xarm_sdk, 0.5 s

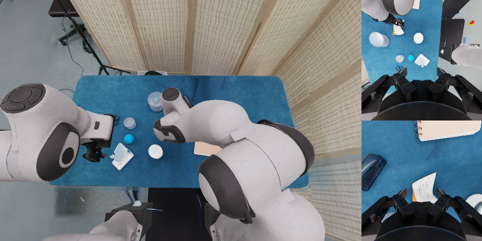R 514 17 26, 0 0 -100, -97 26 0, 85. L 326 249 325, 0 1 -100, -100 2 0, 85. Camera 186 -26 892, 37 1 -93, 0 -100 -1
right.set_servo_cartesian([513.8, 16.7, 25.5, -179.7, 0.0, -104.8])
right.set_gripper_position(849)
left.set_servo_cartesian([326.3, 248.9, 325.5, -179.9, 0.6, -91.0])
left.set_gripper_position(849)

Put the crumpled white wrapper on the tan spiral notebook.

right.set_servo_cartesian([514.2, 16.9, 17.2, -179.6, 0.0, -104.8])
